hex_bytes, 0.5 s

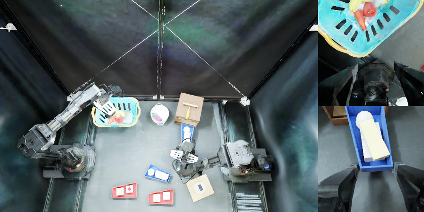R 179 1201 315, 22 59 78, 96 1 -28, 52. L -271 998 436, -2 100 -2, 74 0 -67, 62. Camera 1252, 1 90 43, 100 -2 0

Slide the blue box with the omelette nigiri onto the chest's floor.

8817F08EF8048007FBD08800800800800800800008
